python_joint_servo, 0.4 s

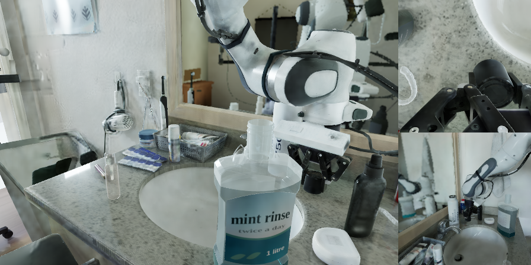R joints -6 30 -8 -104 9 140 -21, 663 -154 44, 12 1 -99, -2 100 1, 42. Camera 85 -356 363, 65 68 -33, 72 -69 0
arm.servo_j([-0.111, 0.515, -0.140, -1.815, 0.149, 2.440, -0.375])
arm.gripper.move(0.042)

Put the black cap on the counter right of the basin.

arm.servo_j([-0.126, 0.552, -0.129, -1.815, 0.162, 2.501, -0.400])
arm.gripper.move(0.002)
